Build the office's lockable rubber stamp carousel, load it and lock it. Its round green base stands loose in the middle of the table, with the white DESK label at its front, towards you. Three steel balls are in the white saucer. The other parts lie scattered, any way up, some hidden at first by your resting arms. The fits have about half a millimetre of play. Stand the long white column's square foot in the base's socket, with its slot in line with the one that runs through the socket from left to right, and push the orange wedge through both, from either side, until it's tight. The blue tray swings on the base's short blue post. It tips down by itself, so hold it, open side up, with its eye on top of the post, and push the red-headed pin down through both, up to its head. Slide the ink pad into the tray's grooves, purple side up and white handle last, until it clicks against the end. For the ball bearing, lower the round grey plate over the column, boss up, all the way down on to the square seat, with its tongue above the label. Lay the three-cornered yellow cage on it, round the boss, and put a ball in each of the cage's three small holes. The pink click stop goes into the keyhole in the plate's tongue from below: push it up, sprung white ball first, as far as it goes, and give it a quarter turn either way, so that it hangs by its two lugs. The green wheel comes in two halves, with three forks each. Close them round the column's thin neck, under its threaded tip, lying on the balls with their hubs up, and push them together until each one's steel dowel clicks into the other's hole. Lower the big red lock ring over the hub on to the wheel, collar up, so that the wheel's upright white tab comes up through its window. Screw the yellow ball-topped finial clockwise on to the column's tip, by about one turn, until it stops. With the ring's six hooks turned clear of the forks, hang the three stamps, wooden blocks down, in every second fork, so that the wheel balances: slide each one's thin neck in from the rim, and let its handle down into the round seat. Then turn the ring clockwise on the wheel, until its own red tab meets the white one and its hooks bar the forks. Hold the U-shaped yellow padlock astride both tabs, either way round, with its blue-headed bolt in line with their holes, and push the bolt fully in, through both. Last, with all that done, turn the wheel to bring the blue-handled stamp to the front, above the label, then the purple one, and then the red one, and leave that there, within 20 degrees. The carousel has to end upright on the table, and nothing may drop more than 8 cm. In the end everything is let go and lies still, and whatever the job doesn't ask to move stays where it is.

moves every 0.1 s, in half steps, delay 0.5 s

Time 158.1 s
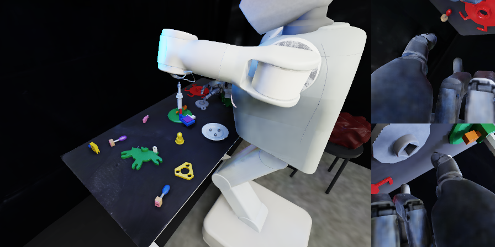C538 R529641501439579494514503401056e623552500 L526590497541578547423501564043e492537381

L502480501
L500484500
L500486500
L500488500e512466504
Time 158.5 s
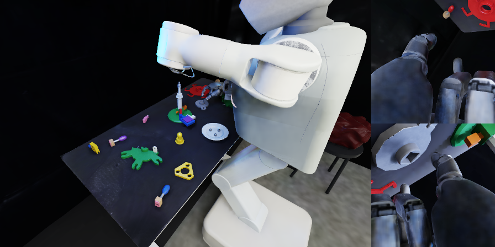C538 R530643500439579495510501401056e622554499 L526586497541578547423501564043e493533381

L500490500e514460505
Re508508499 L502488501
Re511508498 L500492500
L500492500
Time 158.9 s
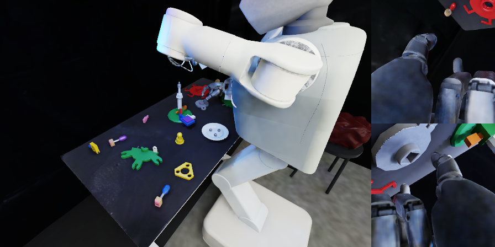C538 R530643500439579495510501401056e622554499 L526582497540578548424500564043e494526382

L500492500e512474504
L500492500e515468503
L502490501
L501492498
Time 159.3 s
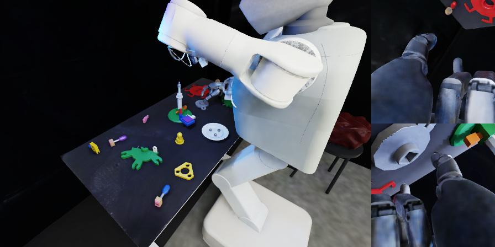C538 R530643500439579495510501401056e623554499 L526580497540578548424500564043e496521382

L501494498
L500492500
L500492500e513478502
L498492499e515474503
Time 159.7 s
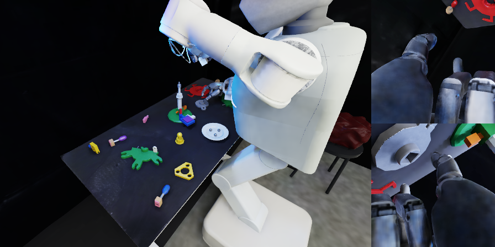C538 R530643500439579495510501401056e623555499 L526578497540578548423500564043e498517382

L500492500
hold
hold
hold
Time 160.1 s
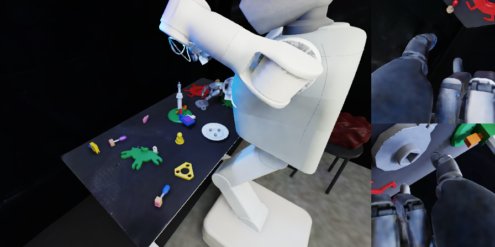C538 R530643500439579495510501401057e623555499 L526577497541578548424501564043e498516382

hold
L482500497502498501500e495500494
L429506485506494505500e485500474
L358514463512488511500e471502449
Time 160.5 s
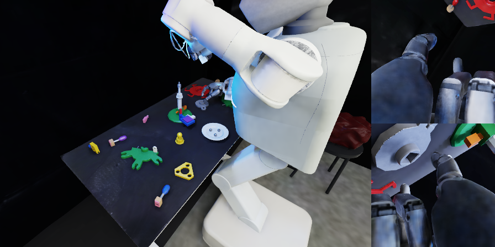C538 R530643500439579495510501401057e623555499 L526576497540578548423500564043e499513382

L306524433514482515500e460504423
L278536397514480515500e458508405
L273548356513482517500e460514389
L292560320510482517500e467520379
L328576295505484514500e477526376
L371584287502488511500e489530380
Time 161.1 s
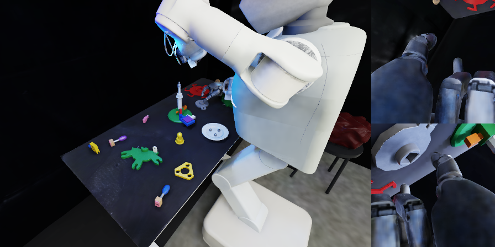C538 R530643500439579495510501401057e623555499 L505579491533577554420492559043e495514374

L417584298500492507500e498532392
L457576325e506530408
L484560367498496499500e508524432
L495536422e507514460
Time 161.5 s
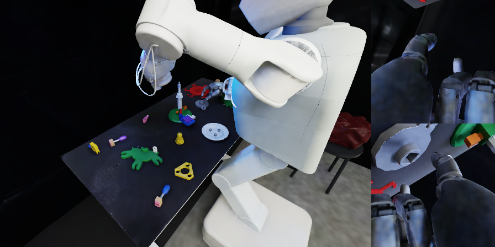C538 R530643500439579495510501401057e623555499 L460590458516575564415478548043e488517351

L500512473e503506485
L501502496
hold
hold
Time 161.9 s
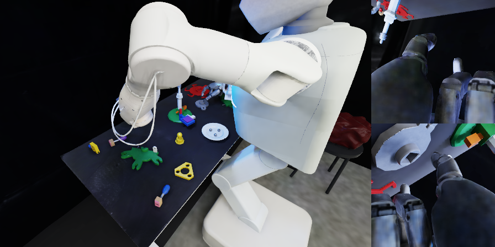C538 R530643500439579495510501401057e623555499 L445607418510576564414474544043e487523331

hold
R500502500
R500506500
R498508499
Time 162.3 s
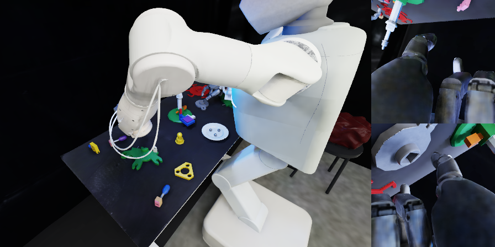C538 R530643500439579495510501401057e623555499 L444610411509576564413475543043e488524326

R498508499
R497506500
R499506502
R500506500
R498508499
R498508499
R500506500
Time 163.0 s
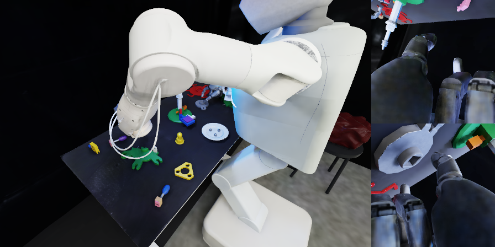C538 R530644500439579495510501401057e623556499 L444611411509576564413475543043e488524326

R499506502e507512498
R497508500e507514498
R500510500
R498508499
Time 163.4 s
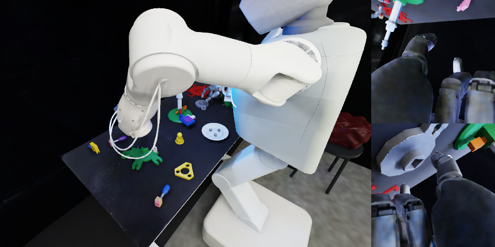C538 R530646500439579495510501401057e622557499 L444611411509576564413475543043e488524326

R497506498
R497506498
R497504500
R497504500
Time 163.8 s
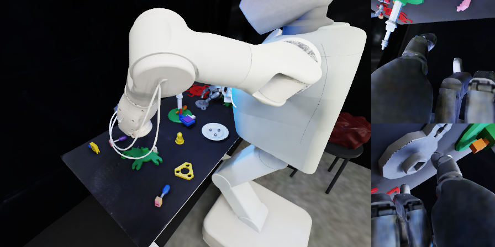C538 R530647500439579495510501401057e623559498 L444611411509576564413475543043e488524326

R496506499
R496506499
R496506499e505512496
R498504499e510512497
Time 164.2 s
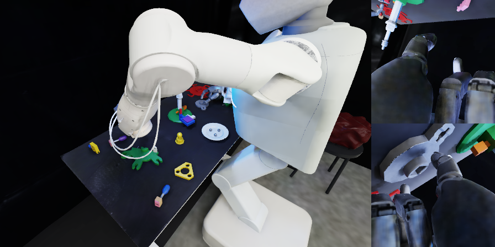C538 R529649500439579495510501401057e622560498 L444611411509576564413475543043e488524326

R500506500
R496506499
R494506498
R496506499
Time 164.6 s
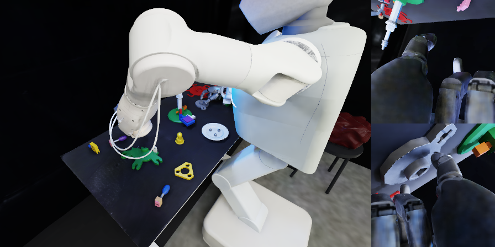C538 R528650500439579495510501401057e621561498 L444611411509576564413475543043e488524326

R498504499498500499460
R501502498498500499460
R500500500500500500466
R500500500500500500470
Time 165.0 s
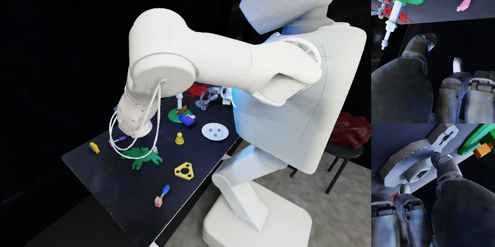C538 R528651500439579495510502401057e622563497 L444611411509576564413475543043e488524326

R500500500500500500470
R502502501500500500470
R501472498 L493474540497492490487
R501440498 L486450579491482481487
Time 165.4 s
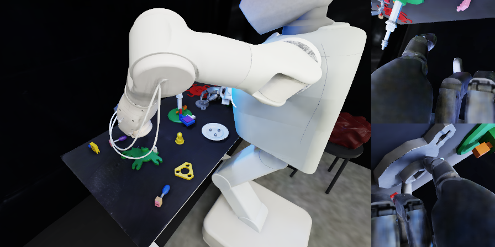C538 R527650500438578495510502401033e621563497 L444611411509576564413475543043e488524326

R498458503 L494464555494488488495
R500490503 L502490514
hold
hold
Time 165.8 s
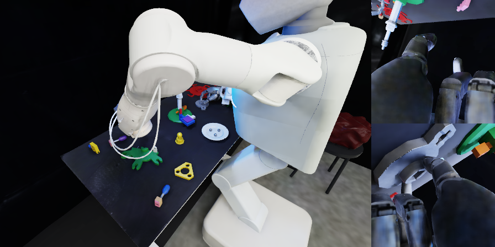C538 R527649500438578495511501401033e622562497 L444610413510577564412477542041e488524327

hold
hold
L493506502e497504508
L478520509496498499500e491510526
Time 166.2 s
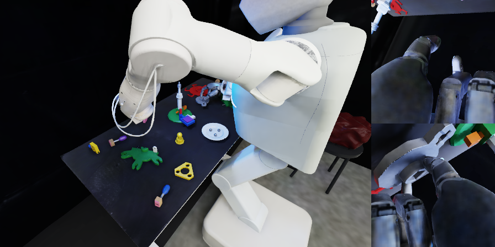C538 R527643500438578495511502401033e624558498 L443604421511578562408484536032e488520332

L466540520491494498500e486520549
L458556534491492498500e484534570
L463570550490494497500e484550583
L476582567492494494500e488564591
L490590577497494490500e497578592
L511594583500494490500e506586586
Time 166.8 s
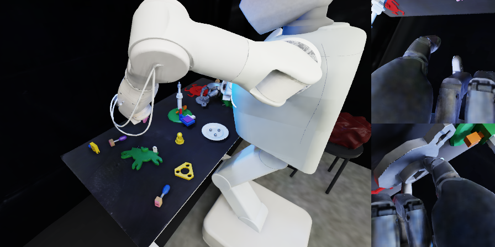C538 R527643500438578495511502401033e624558498 L439607422510579560407485535032e487522336

L527588582502494487500e514584575
L535578570505494486500e519578561
L534562552505496489500e520562544
L524538532502498494500e514538525
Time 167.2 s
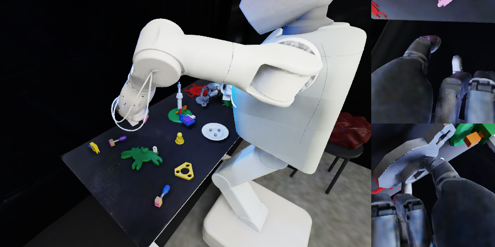C538 R527643500438578495511502401033e624558498 L431622434509582556405490529032e484533353

L511514513e506514509
hold
hold
hold
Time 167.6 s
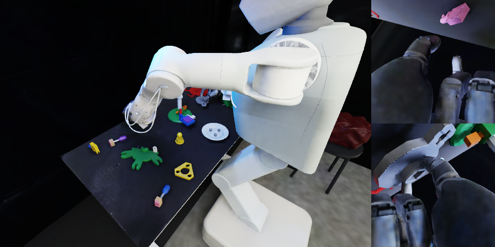C538 R527643500438578495511502401033e624558498 L436639449513580559403497524032e487548367

hold
L500502500
L501506498
L501508498
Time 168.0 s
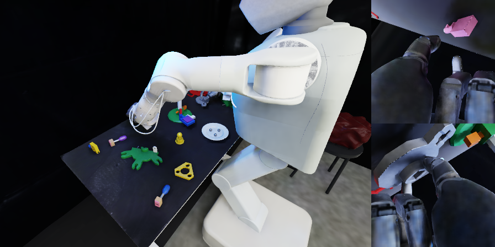C538 R527643500438578495511502401033e624558498 L438642452514579559403499524032e488553370

L498506499
L500506500
L501508498
L500508497
L500506497
L501506498
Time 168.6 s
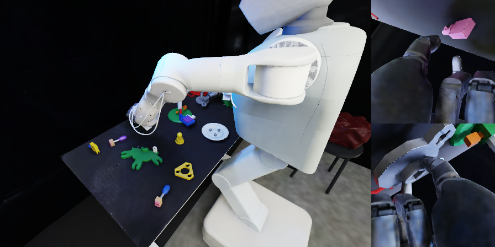C538 R527643500438578495511502401033e624558498 L438644452514579559403499524032e488554370

L498508499
L498508499
L501508498
L500504500
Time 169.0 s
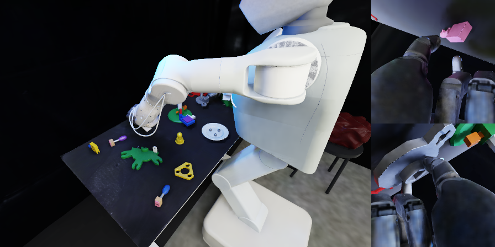C538 R527643500438578495511502401033e624558498 L438645451514579559403499524032e489555370

L500504500
L500506500
L500508500
L500508500
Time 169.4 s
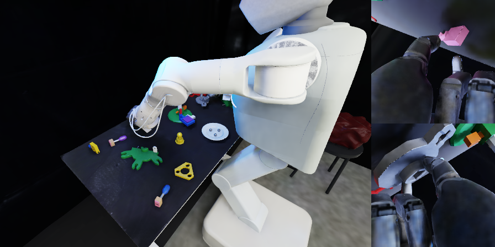C538 R527643500438578495511502401033e624558498 L438647451514579559403499524032e489556370

L500508500
L500508500
L500508500
L501508498502500501500
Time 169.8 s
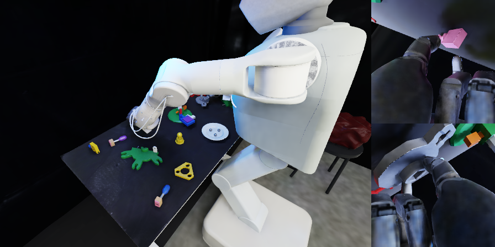C538 R527643500438578495511502401033e624558498 L438648451514579559403499524032e489557370

L501506498
L499506502
L499506504
L502506504
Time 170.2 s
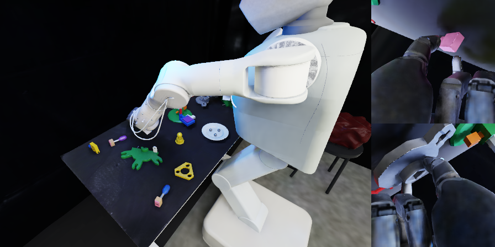C538 R527643500438578495511502401033e624558498 L438649451514579559403499524032e490559371

L502506504
L501506506
L502504504
L500504503
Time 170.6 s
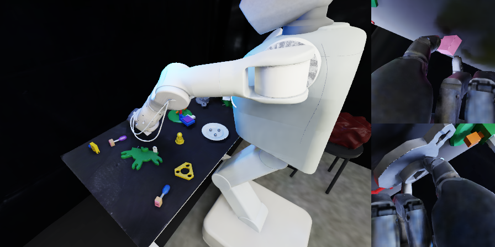C538 R527643500438578495511502401033e624558498 L438651451513579560403498524032e491561371

L500506503
L502506504
L502504504
L502504501
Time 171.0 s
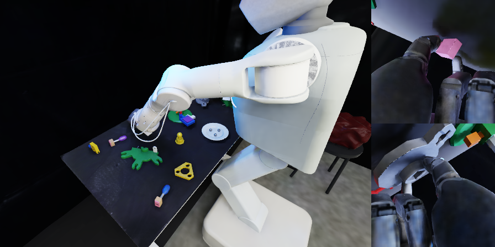C538 R527643500438578495511502401033e624558498 L438652451513579560403498524032e491563372

L500502500500498500468
L500502500500498500468
L499500502500500500494
L499500502500500500494
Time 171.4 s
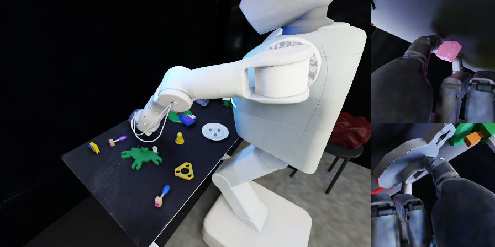C538 R527643500438578495511502401033e624558498 L438653452513579560403498524032e492564372

L500500500501500498494
hold
hold
hold
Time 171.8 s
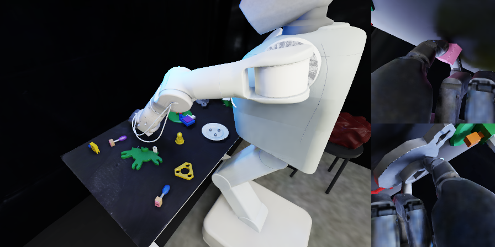C538 R527643500438578495511502401033e624558498 L438653452513579560403498524009e492564373

hold
R480462490492492501490 L502472501
R459422482484484501490 L503446500
R459404482486486502490 L518428496513504492494
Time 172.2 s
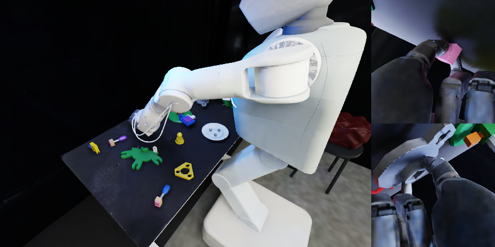C538 R527643500438578495511502401033e624557499 L438653452514579560403499524009e492563372

R465404480488488503490 L545428493525508483494
R468404479489488502490 L551430491528508478494
R471400479492490501490e504446505 L554432490529510477494
R475400477494492501490e500440503 L554434490528510478494
R476400475496490502490 L554434490528508478494
R477402473496490502490 L556434491529508477494e494500434
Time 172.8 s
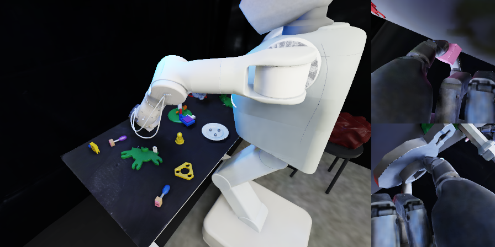C538 R520627496438577481520492402033e627551500 L443642452519574564404502526009e488554367

R478402472498492503490 L557434490529510477494e498510432
R478402469498492503490e494442495 L555436486528510478494
R478404469498490503490e490434493 L555436489528510478494
R476402465499488504490 L556436491529508477494
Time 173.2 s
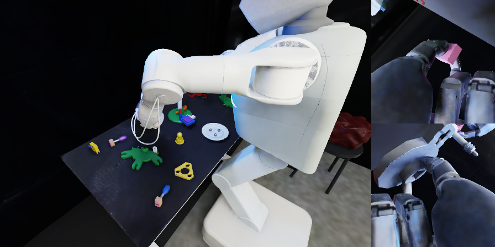C538 R514606491439574472527486405033e629541500 L455628450536554576407512535009e484547355

R477404461499488504490 L556436491529508477494e508526449
R474410454499484504490 L557438490528510478494e511532448
R473414448499482504490e479440485 L557440487527510477494
R480446460499486504490e480442483 L540456492519506484494
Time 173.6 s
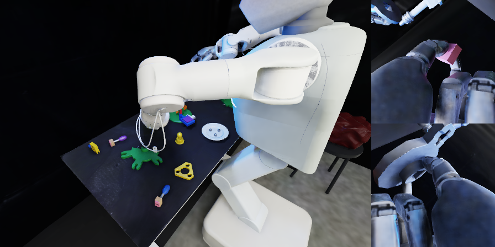C538 R509585485440572466534484407033e629532500 L468614449549529582413519545009e483548343

R485474474500488503490 L521478495510504493494
R488488479499490502490 L517482497509504494494
R488488479499490504490 L520482497509502492494
R488490476499490504490e485470487 L518482496508502493494
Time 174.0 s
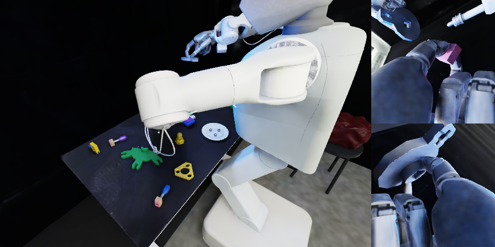C538 R504565475441570459544484411033e627524498 L481600447558502582420522556009e485552334

R488490476499490502490e483462485 L517482497509504494494
R489486482500492503490 L515484496506504495494
R490500483499492502490 L517486497508502493494
R489508482498490503490 L517482497509502494494e511522488
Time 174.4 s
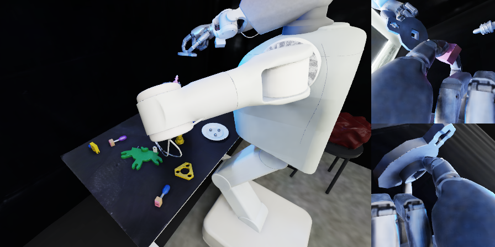C538 R501559469443568453552485416033e623517496 L486594446560490580424522560009e487556330

R489512482498488503490e482490494 L521482495508504493494
R489512482499490502490e480488493 L518480496508504493494
R489510482499490502490 L517480497510502493494
R490510483498490503490 L517484497508502493494e513524489
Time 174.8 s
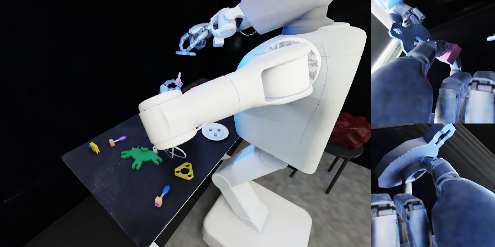C538 R498557465445566449558486419033e621512494 L490590446561482577426522563009e488559327

R492510484498492503490 L517488497506504495494
R494506491 L508494499
L508492499504500498494
L510488497505502496494e513522489
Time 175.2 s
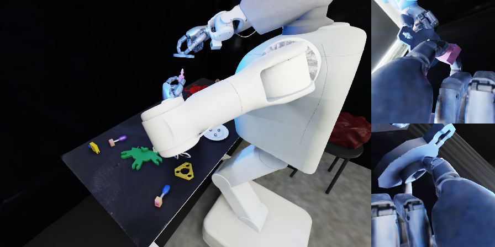C538 R496559461447564444564486424033e617512494 L494586445561474575428522566009e490563325

L510490497505502496494e515526489
L510494500504502495494
L510492500
L508490499504502498494
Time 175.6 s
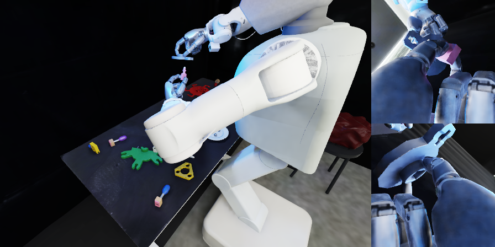C538 R494560459449562441567486427033e615513494 L496584445562469573430521568009e491566324

L506492499504500498494e515524493
L506494499502500497494e519530491
L508500499502502497494
L506496499
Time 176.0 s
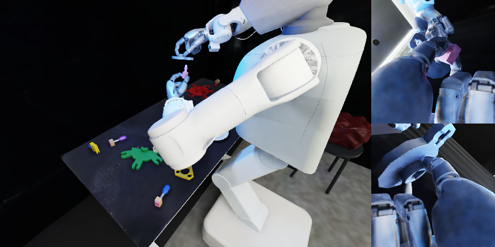C538 R494560459449562441567486427033e615513494 L498581445562465571432521570009e494570323

L506494499504500498494
L506494499e515522493
L506494499501502498494e519526491
L506498499502502497494
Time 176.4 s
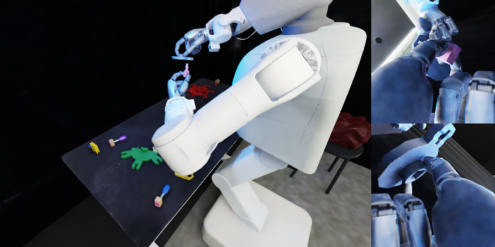C538 R494560459449562441567486427033e615513494 L500580444561462569432521571009e496573322

L506496499
L506494499
L503494500501500498494e515520496
L503496500502502497494e520526497
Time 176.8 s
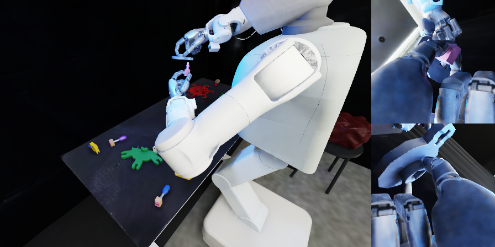C538 R494560459449562441567486427033e615513494 L501579444561460568433520572009e497575321

L507498500
hold
hold
hold
